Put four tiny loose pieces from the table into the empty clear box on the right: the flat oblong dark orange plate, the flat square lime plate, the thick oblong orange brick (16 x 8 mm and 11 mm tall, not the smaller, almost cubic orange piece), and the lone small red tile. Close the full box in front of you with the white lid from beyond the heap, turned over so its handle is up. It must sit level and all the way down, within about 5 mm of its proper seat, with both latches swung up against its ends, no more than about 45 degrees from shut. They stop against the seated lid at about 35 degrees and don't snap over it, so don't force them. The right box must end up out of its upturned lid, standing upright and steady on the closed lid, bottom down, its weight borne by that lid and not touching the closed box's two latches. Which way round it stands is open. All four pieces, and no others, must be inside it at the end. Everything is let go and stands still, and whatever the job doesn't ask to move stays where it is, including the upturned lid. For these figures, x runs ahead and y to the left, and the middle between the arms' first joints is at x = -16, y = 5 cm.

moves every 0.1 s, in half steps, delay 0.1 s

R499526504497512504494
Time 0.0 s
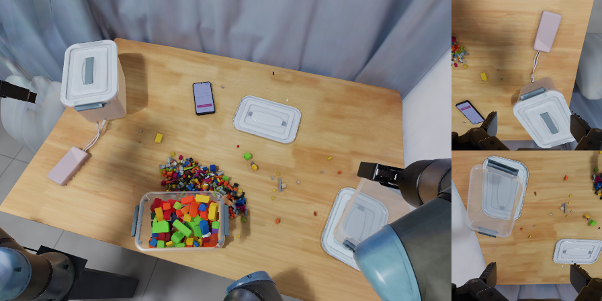C561 R580621299515588545405501530087 L378626354510590543403499526088

R497554506495526509494
R496596513490546515485
R494618513488558520491
R492636517487564522481
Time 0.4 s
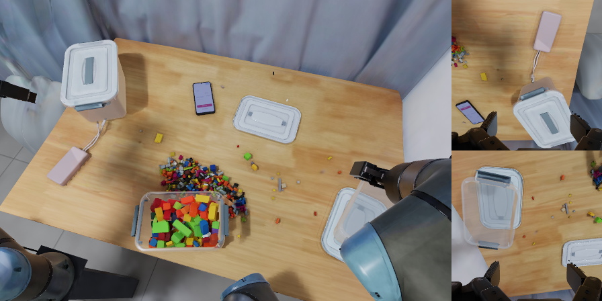C561 R579632300518591538412497548077 L378626354510590543403499526088

R492636517487566522489
R492638517487566522480
R492636517485566522490
R490638517485566522481
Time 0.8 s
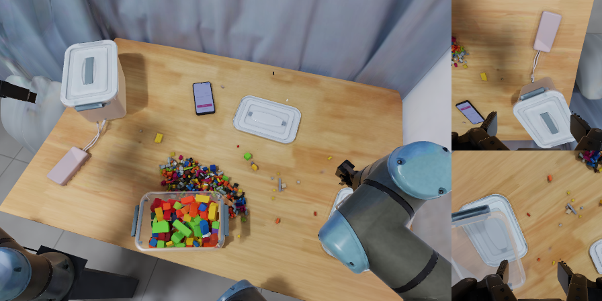C561 R578657303517596523440492579057 L378626354510590543403499526088

R490636517485566522490
R490638517487566522481
R492636517487566522490
R492634517489560522483
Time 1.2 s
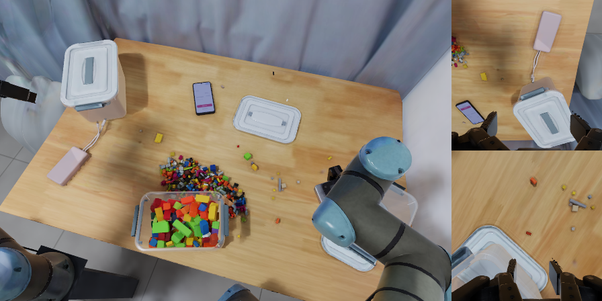C561 R576678306511599510473494596043 L378626354510590543403499526088

R492630515488556520492
R493604509494534513492
R497580504495518507500
R498540500
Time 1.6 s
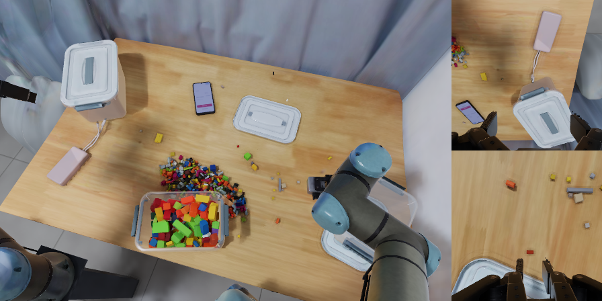C561 R575703309500600501508499600025 L378626354510590543403499526088

R500518500
hold
hold
R500524502
R500548502
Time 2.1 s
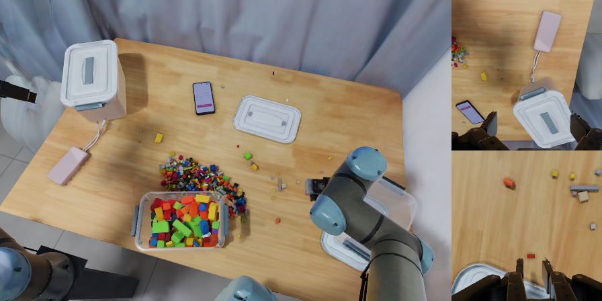C561 R575707309500600500509500600025 L378626354510590543403499526088

R500568500
R500568500
R500552500
R500536500
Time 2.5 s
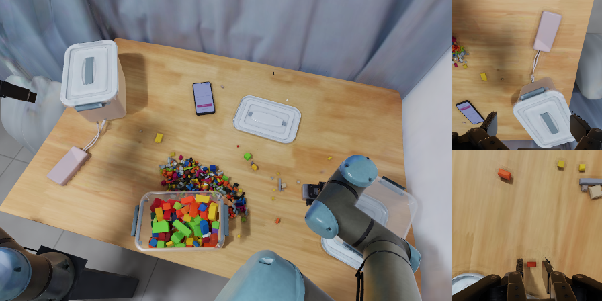C561 R575717309500600500509500600025 L378626354510590543403499526088

R500520500
R500520500
R500512500
R500506500
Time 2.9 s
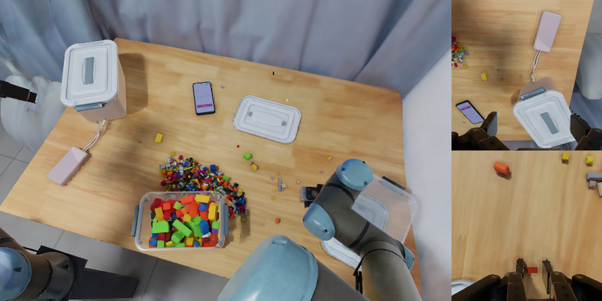C561 R575722309500600500509500600025 L378626354510590543403499526088

hold
hold
R500500500500500498475
R500500500500500498475
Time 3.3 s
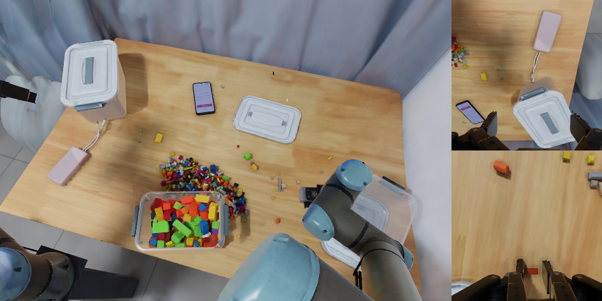C561 R575722309500600500509500600025 L378626354510590543403499526088

R500500500500500500475
R500500500500500500488
R500500500500500500488
R500500500500500500488
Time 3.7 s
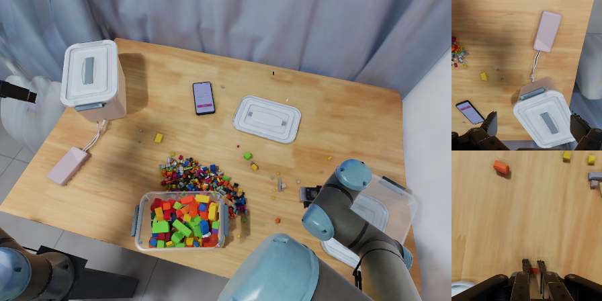C561 R575722309500600500509500600012 L378626354510590543403499526088

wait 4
R502468500
R502434500
R502384502
R500364502
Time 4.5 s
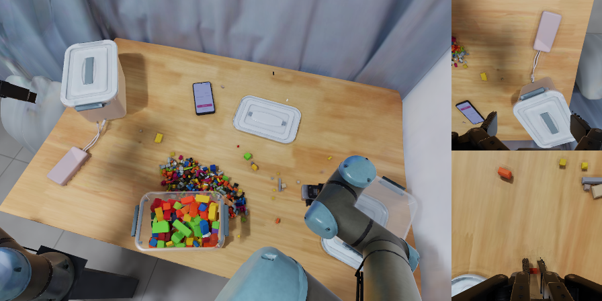C561 R575715309500600500509501600012 L378626354510590543403499526088

R520352497
R539356491502502500490
R586394479500506500490
R615428473500510500490
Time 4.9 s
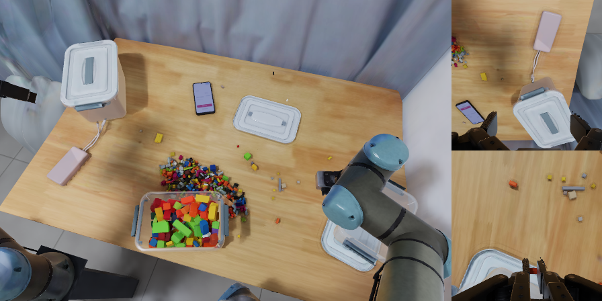C561 R578693308500600500509500600012 L378626354510590543403499526088

R639488466500510500490
R637518466500510498490
R606566474500508498490
R575588484
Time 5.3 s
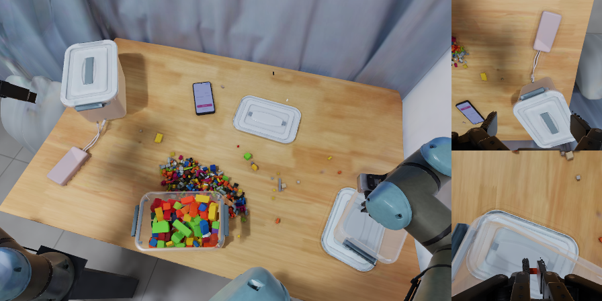C561 R600686303500600500515500599012 L378626354510590543403499526088

R535612491
R517616494
R502604498
R500586498
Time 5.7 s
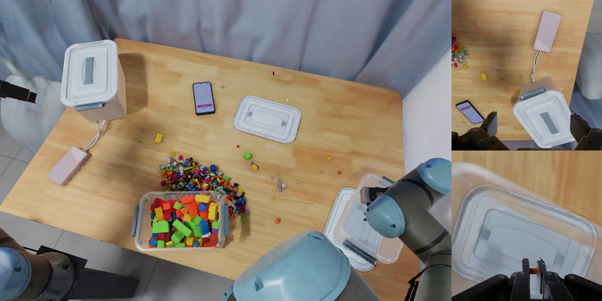C561 R609706301500600500517500598012 L378626354510590543403499526088

R500546500
R500520500
hold
hold
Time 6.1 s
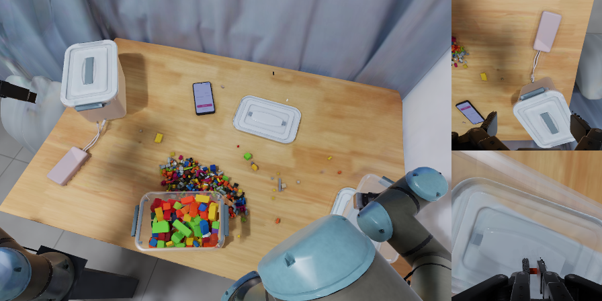C561 R609714300500600500517500598012 L378626354510590543403499526088

R502498500500500500514
R502498500500500500512
R500468500500500500512
R500440500500500500505
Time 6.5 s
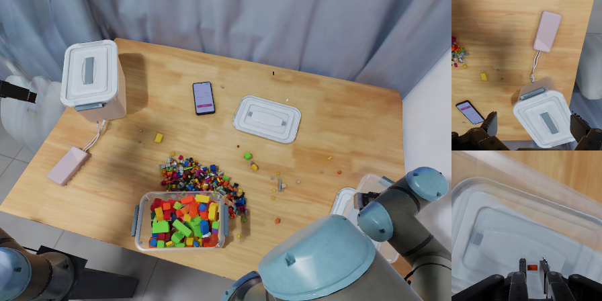C561 R609714300500600500517500598022 L378626354510590543403499526088

R494392501500502500500
R488372500500504500500
R456366500502512500500
R427382499502520500500
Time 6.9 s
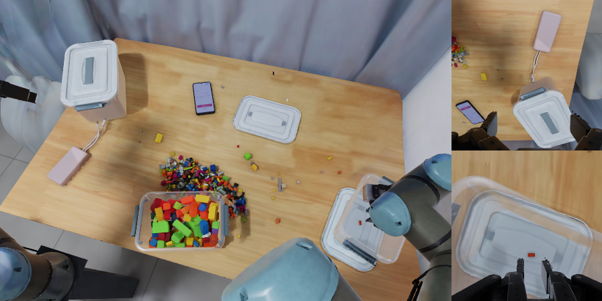C561 R608696300500600499519501598024 L378626354510590543403499526088

R385428501500530500500
R369464501500534498500
R354510497500536500500
R356524495500536500500
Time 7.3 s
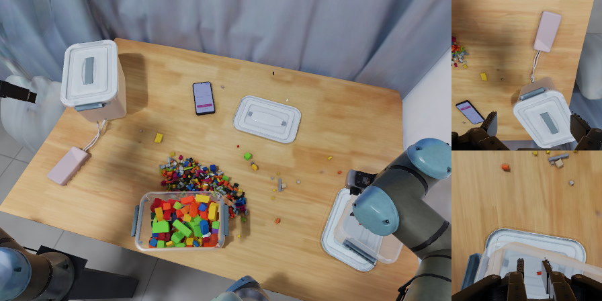C561 R588684300500600500537500593024 L378626354510590543403499526088

R356536497500538500500
R355536499500538498500
R356538497500538498500
R356536497500536500500
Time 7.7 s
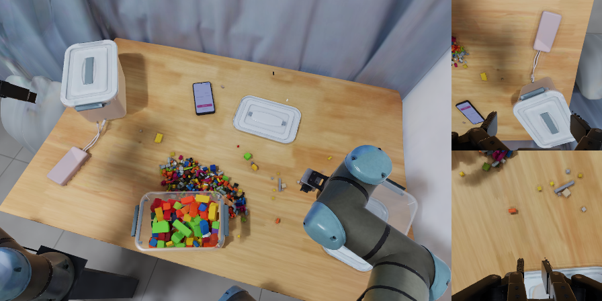C561 R562690300500600500557500582024 L378626354510590543403499526088

R358536496502536500500
R357536499502536500500
R365542498500536500500
R373546498500534500500
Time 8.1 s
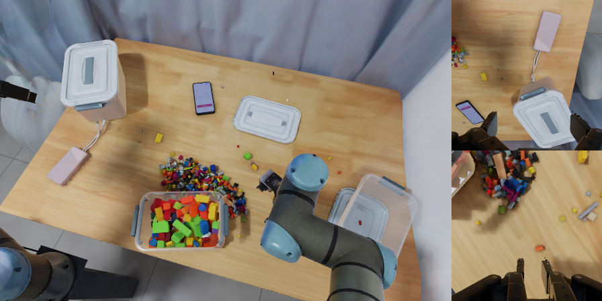C561 R537696299501600500575500567024 L378626354510590543403499526088

R417552497500522500500
R455554498500510500500
R490536499
R494516499
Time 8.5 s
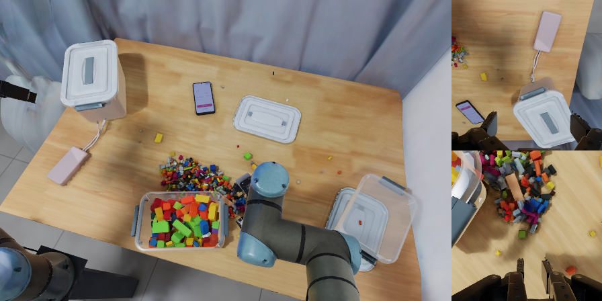C561 R523704299501600500582500557024 L378626354510590543403499526088

hold
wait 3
R500524500
R500548500
R500568500
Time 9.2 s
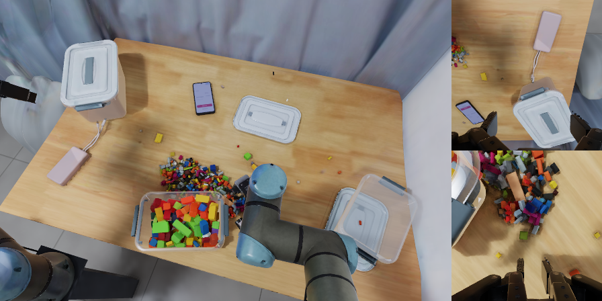C561 R522707299500600500582500557024 L378626354510590543403499526088

R500568500
R500552500
R500538502
R498522500
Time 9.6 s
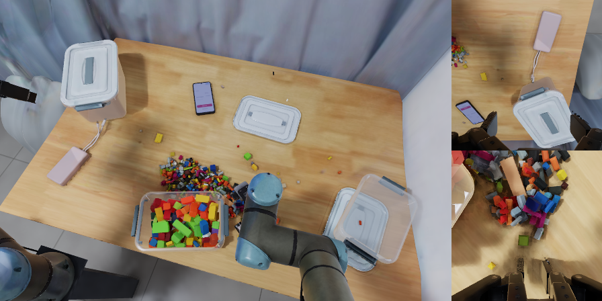C561 R522719299500600500582500557024 L378626354510590543403499526088

R496520499
R488510498
R480506499
R478500505
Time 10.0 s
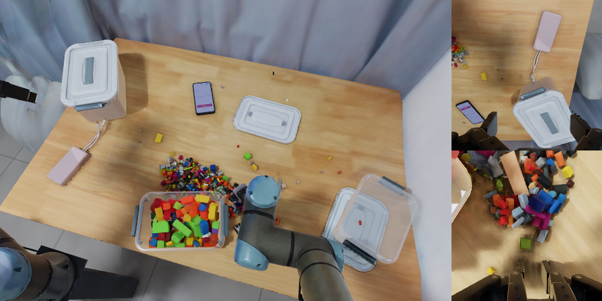C561 R521722298500600500582500557024 L378626354510590543403499526088

R481500513
R484498520
R485500522
R490500515
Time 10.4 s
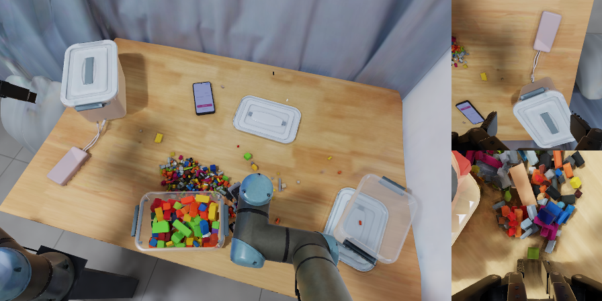C561 R518722300500600500582500557024 L378626354510590543403499526088

R497500508
hold
hold
hold
R500500502500502500476
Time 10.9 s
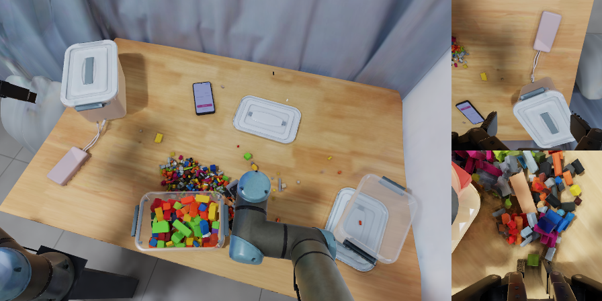C561 R517722301500600500582500557024 L378626354510590543403499526088

R500500502500502500476
R500500500500502500476
R500500500500500500488
R500500500500500500488
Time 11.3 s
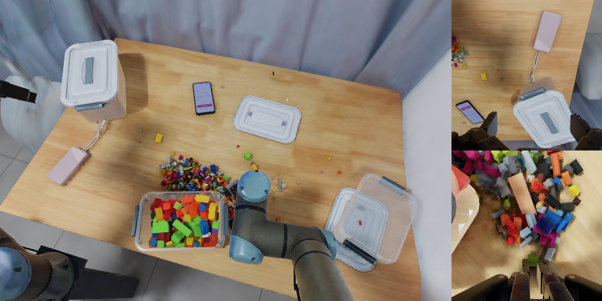C561 R517722302500600500583500556012 L378626354510590543403499526088

R500500500500500500488
R509498489
R515498478
R525498479
R529498488
R524480497
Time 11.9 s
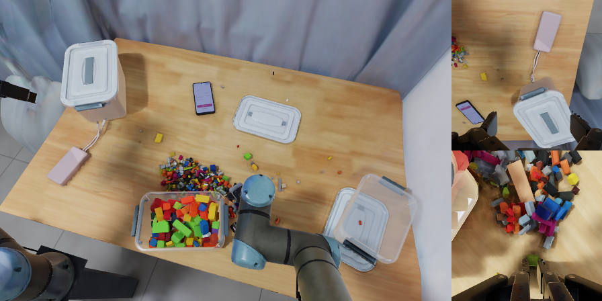C561 R519722299500600500583500556012 L378626354510590543403499526088

R516462498
R506426501
R504402501
R536390501
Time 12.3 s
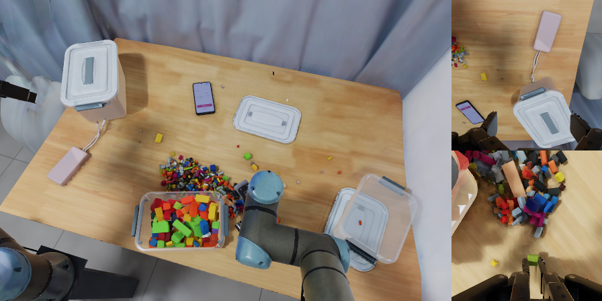C561 R522713299500600499583500556012 L378626354510590543403499526088

R570396499
R615424499
R631446497
R643464496
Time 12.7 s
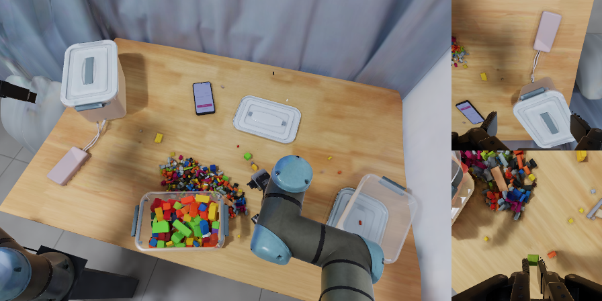C561 R536697298500600500583500556012 L378626354510590543403499526088

R643464496
R643462496
R645464495
R645462495
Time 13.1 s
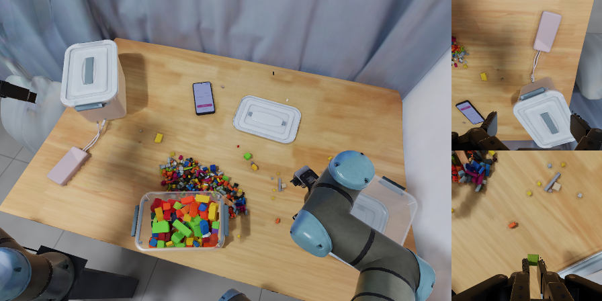C561 R561690298500600500583500556012 L378626354510590543403499526088

R643464496
R643472496
R645480495
R634512495
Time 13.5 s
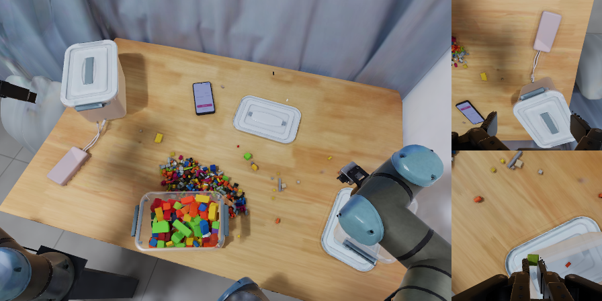C561 R587684297500600500583500556012 L378626354510590543403499526088

R623538496
R586578497
R562594498
R528610498
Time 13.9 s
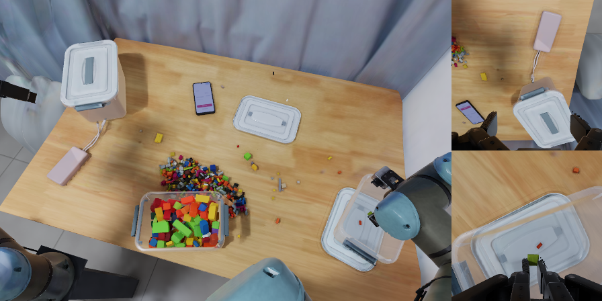C561 R607692297500600500583500556012 L378626354510590543403499526088

R516614498
R504598497
R502582498
R500544498
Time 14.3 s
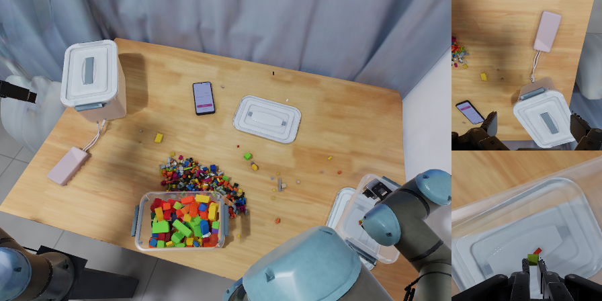C561 R610711297500600500583500556012 L378626354510590543403499526088

R500520498
hold
hold
R500500498500500500514
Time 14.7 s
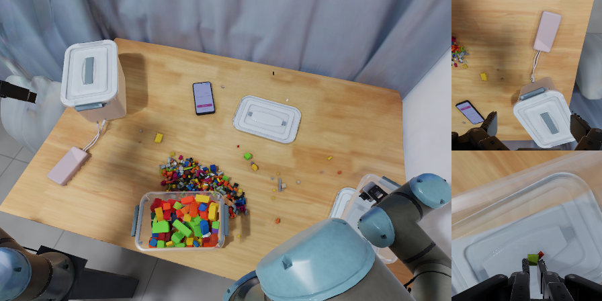C561 R610714297500600500583500556012 L378626354510590543403499526088

R500498498500500500512
R500470498500500500512
R500442500500500500505
R502396502
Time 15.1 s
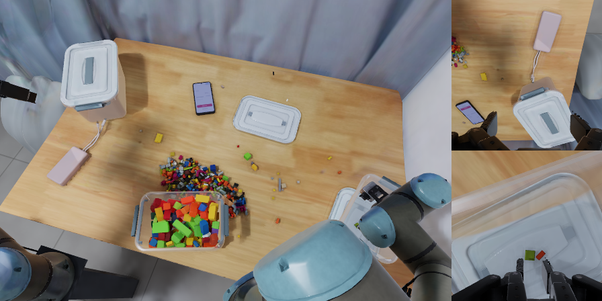C561 R609712297500600500583500556025 L378626354510590543403499526088

R498374500
R466372502500492500500
R432390507500484500500
R391442512500474500500
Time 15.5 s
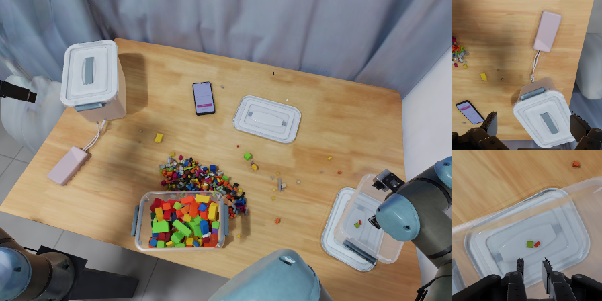C561 R606691297500600500581500558024 L378626354510590543403499526088

R373478513500472500500
R356512513500468500500
R356514513500468500500
R356516513500468500500
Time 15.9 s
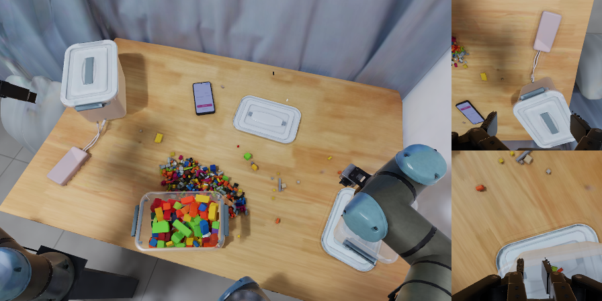C561 R584687299500600500570500572024 L378626354510590543403499526088

R356516513500470500500
R358522512500470500500
R360528512500470500500
R388554511500476500500
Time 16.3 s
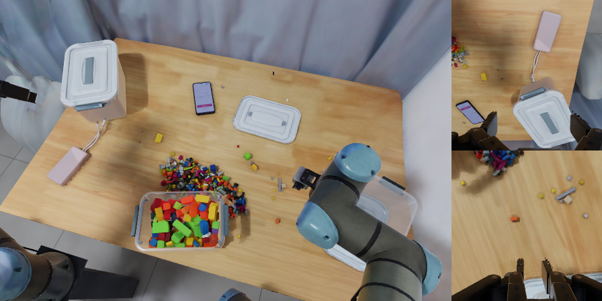C561 R561689301500600500557500582024 L378626354510590543403499526088

R414576507500482500500
R456582504500490500500
R476570501
R496538501
